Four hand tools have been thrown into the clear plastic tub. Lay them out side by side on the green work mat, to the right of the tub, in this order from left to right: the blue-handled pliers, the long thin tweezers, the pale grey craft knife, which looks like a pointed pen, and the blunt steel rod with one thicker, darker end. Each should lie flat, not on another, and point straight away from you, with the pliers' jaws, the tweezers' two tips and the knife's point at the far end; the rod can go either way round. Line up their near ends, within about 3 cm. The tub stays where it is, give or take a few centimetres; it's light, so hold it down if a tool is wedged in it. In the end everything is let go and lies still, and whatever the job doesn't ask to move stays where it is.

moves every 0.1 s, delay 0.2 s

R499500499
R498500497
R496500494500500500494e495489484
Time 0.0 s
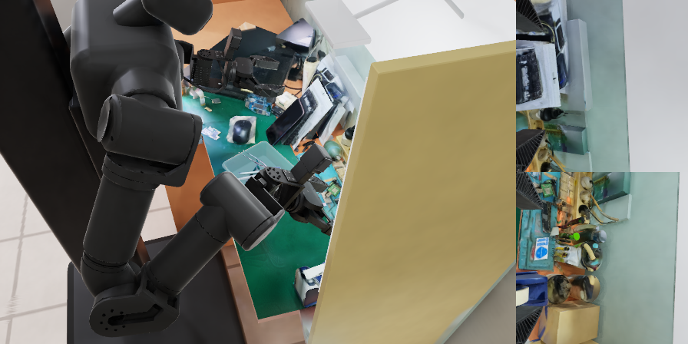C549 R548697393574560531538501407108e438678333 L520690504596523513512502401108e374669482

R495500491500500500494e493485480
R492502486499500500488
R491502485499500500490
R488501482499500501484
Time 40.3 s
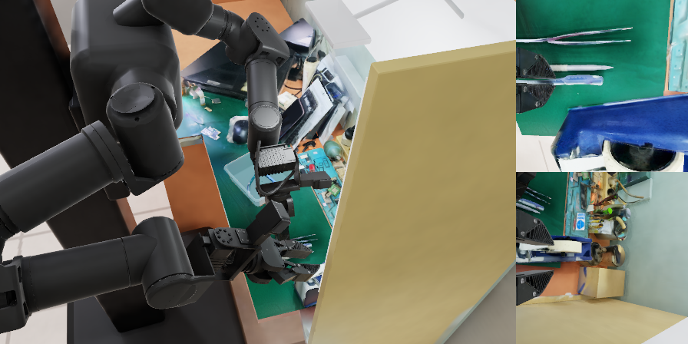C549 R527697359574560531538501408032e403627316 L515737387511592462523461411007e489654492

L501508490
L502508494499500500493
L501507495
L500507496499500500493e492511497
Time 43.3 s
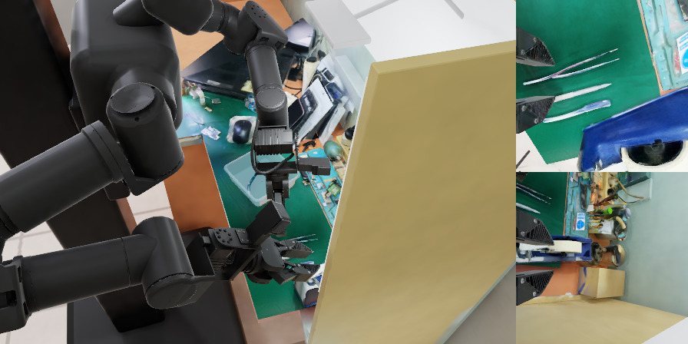C549 R527697359574560531538501408032e403627316 L512732402508595469495469405041e488651503

L501497524505510498513
L497497531506515498511e501485512
L501497524504510498508e499491510
L501497523504510498506
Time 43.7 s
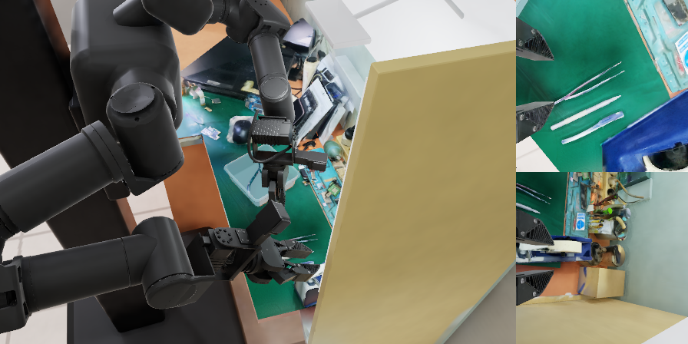C549 R527697359574560531538501408032e403627316 L511732413506597475476477406056e489645507

L498498530506515497500
L499498538508518497500
L498499538507518498500
L500499539507518498500
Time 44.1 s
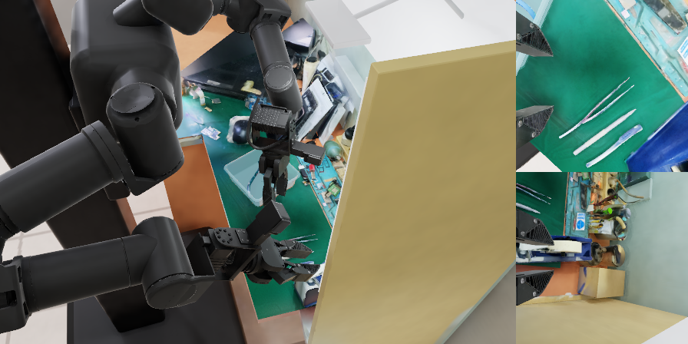C549 R527697359574560531538501408032e403627316 L509731424505598481458485411063e489640511

L499499540507518499500
L498498537507517500500
L499499533506514500500
L499499524504511500500
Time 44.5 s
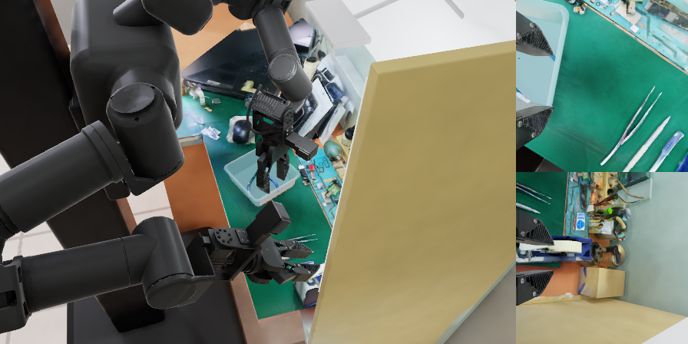C549 R527697359574560531538501408032e403627316 L508731439502599490435494424064e490633514

L499499519504509500500
L499499517503508500500
L499499515502507500500
L499499513502505500500
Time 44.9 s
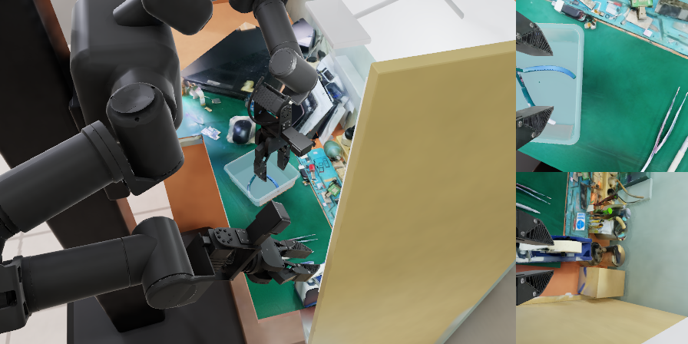C549 R527697359574560531538501408032e403627316 L507731448501600495424498435064e490629516

L499499510502504500500
L499499508502503501500
L499499508501503501500
L501499508501504500500
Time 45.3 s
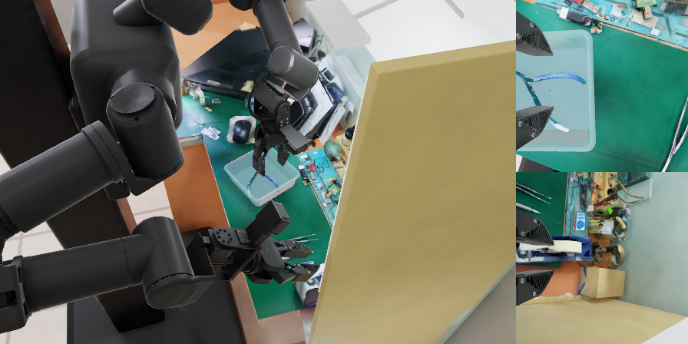C549 R527697359574560531538501408032e403627316 L506731453501600498419499441064e490628517

L500499508501504500500
L500498506
L501498503
L501498501
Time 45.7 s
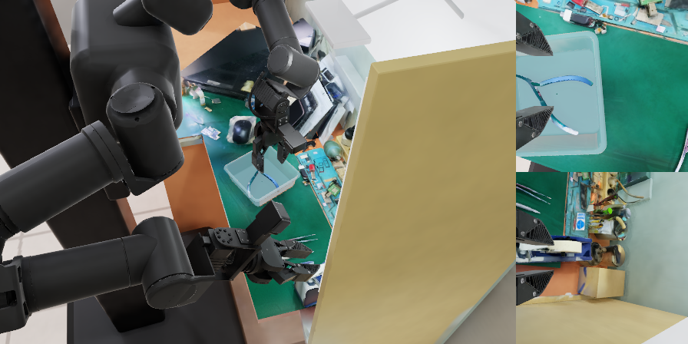C549 R527697359574560531538501408032e403627316 L506731455500600499417500445064e490627517

hold
hold
L501503500501500500465
L501507499501500500465
L500511498501501500472
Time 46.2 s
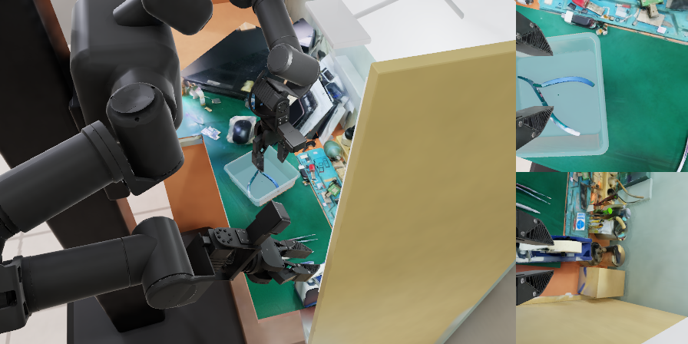C549 R527697359574560531538501408032e403627316 L506731456500600500416500445061e490627517

L500511498500500500489
L499515498
L499519500
L498521500
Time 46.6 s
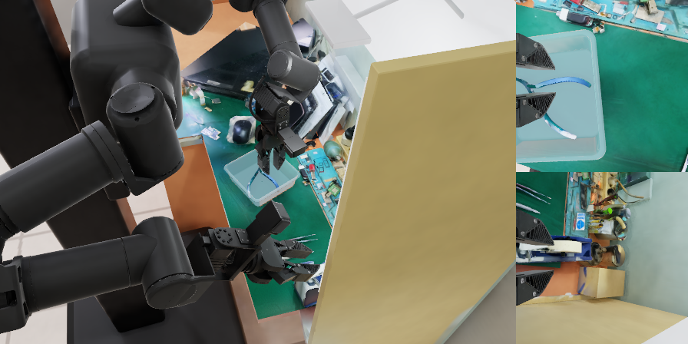C549 R527697359574560531538501408032e403627316 L507735455501600500416501446030e490629516

L498521500
L498517500
L498513500
L499508500
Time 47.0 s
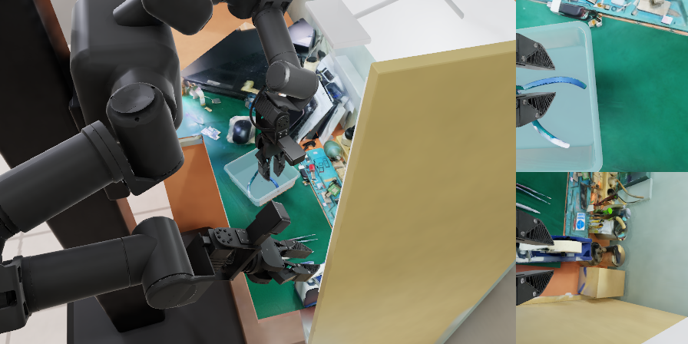C549 R527697359574560531538501408032e403627316 L507741455501600500416501446030e490633515

L499506500
L499504500500500500470
L500502500500500500470
L500501500500500501479
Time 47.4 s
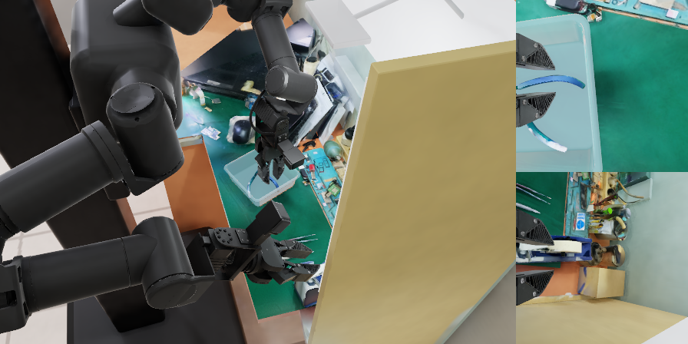C549 R527697359574560531538501408032e403627316 L507745455501600500416501445025e490635514

L500501500500500500482
L500501500500500500482
L499501500500500500482
L499496500
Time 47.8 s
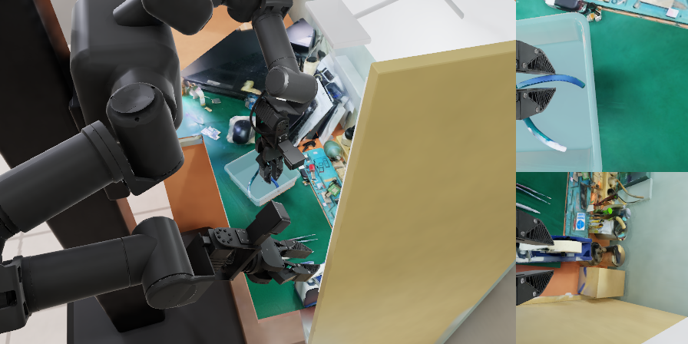C549 R527697359574560531538501408032e403627316 L507745455500600500416500446019e490635514

L499491500
L500475500
L502461500
L505462499
L504468500
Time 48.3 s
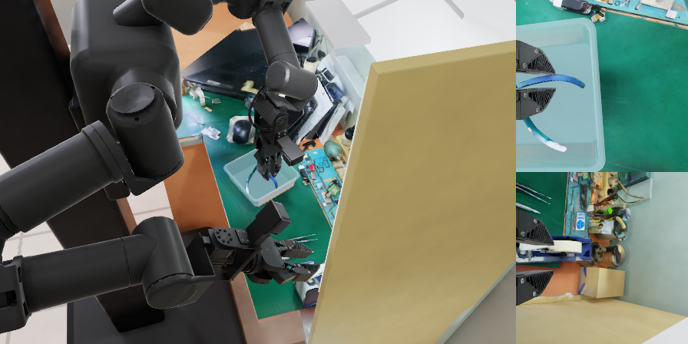C549 R527697359574560531538501408032e403627316 L505739455499600500416500445019e490632515

L502482501
L503493501
hold
hold
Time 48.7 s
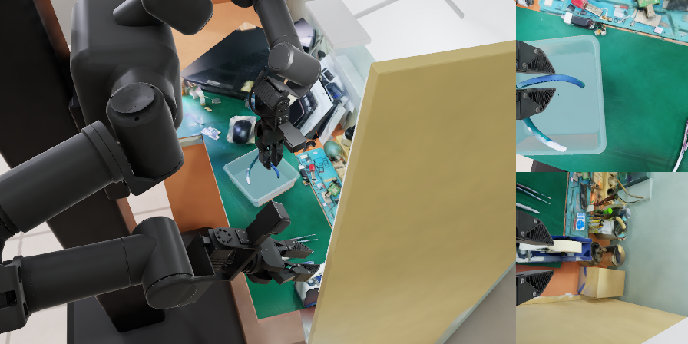C549 R527697359574560531538501408032e403627316 L506729455500600500416500445019e490626517

hold
L501498495498504499490
L501497490496508499490
L499495483494513498490
L500494478493516497490
L499495475494518498490
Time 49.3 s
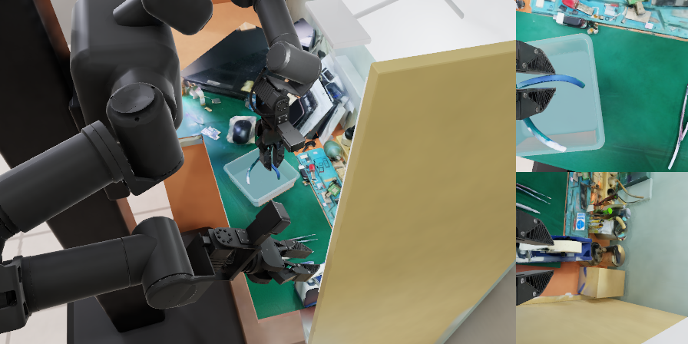C549 R527697359574560531538501408032e403627316 L507729453502600496412500453019e490626517

L499497474496519498490
L498499473498520497490
L499499474499521497490e513487478
L499500475500521498490e513485476
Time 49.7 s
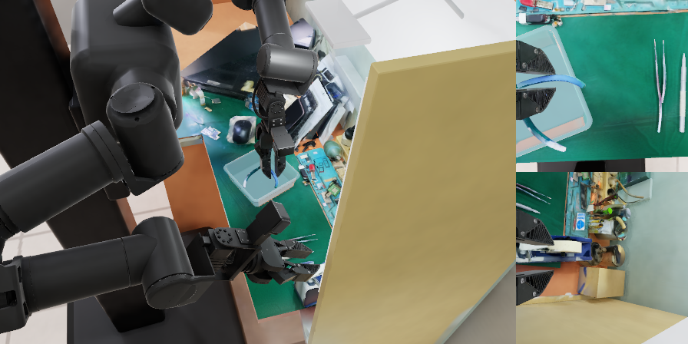C549 R527697359574560531538501408032e403627316 L508727443504599489403501477019e492626514

L501500476500520497490
L499502476501520497490
L499503477503520498490
L499504477504520498490
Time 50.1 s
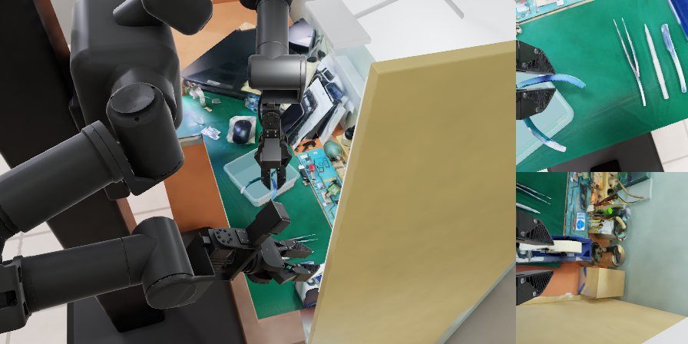C549 R527697359574560531538501408032e403627316 L508727433504599487400505506019e497621504

L501504477504520498490e507495470
L501505478504520499490e504508477
L499505476503519499490
L497506476503519500490
